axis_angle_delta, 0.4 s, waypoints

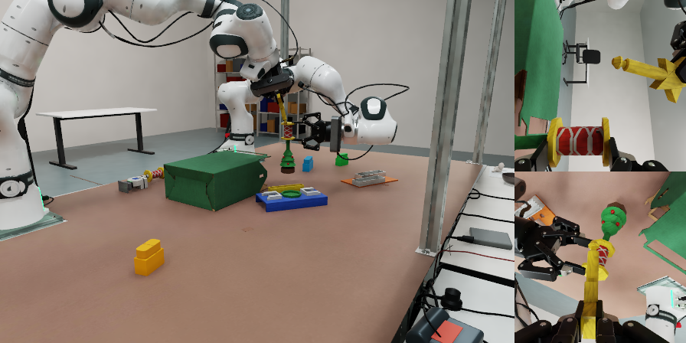R 446 165 342, -16 71 -68, -85 -45 -27, 15. L 454 253 224, -92 -40 0, 0 0 100, 60. Camera 1120 -907 397, -57 79 -24, 81 58 0

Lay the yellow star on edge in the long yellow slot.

right position: 1.0 -2.2 -6.8; rotation: -0.22 -0.70 0.68 30.9; gripper: 0.0
left position: 0.0 0.0 0.0; rotation: 0.34 0.08 -0.94 0.1; gripper: 2.0
